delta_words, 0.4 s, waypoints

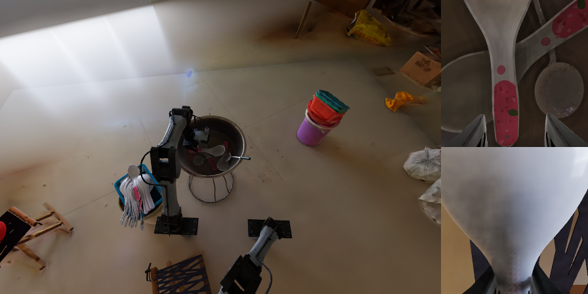R -125 999 -237, -13 99 -7, -31 3 95, 23. L -131 839 519, 27 96 -9, -6 -8 -100, 44. Camera 1352, 0 85 52, 100 0 0

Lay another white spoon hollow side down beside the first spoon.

R right 10 down 42 near 22 tipaway 0 close 23 L right 18 down 36 away 6 tipaway 6 ccw 1 tipright 1
